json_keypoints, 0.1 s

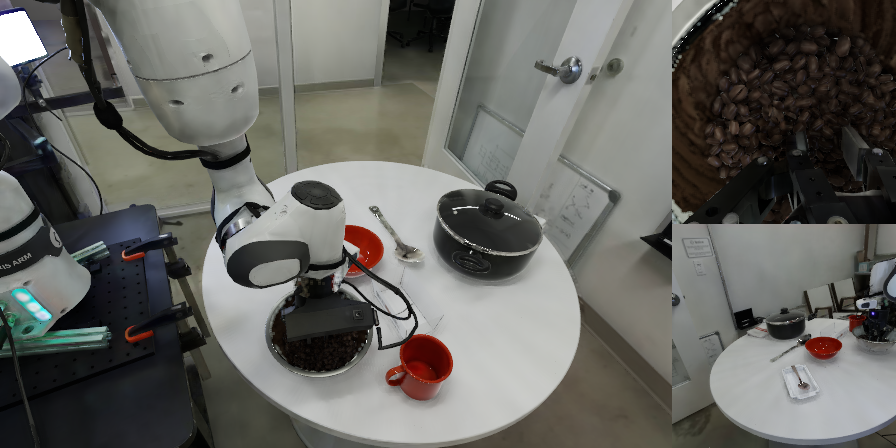R 423 -204 33, 0 0 -100, -96 28 0, 31. Camera 260 -578 658, 36 68 -64, 90 -44 3
{"arm": {"points": [422.5, -203.5, 152.6, 447.1, -211.0, 32.6, 398.2, -197.0, 32.5]}}

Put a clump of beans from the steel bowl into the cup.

{"arm": {"points": [422.5, -203.5, 152.6, 445.4, -210.6, 32.6, 399.9, -197.5, 32.5]}}
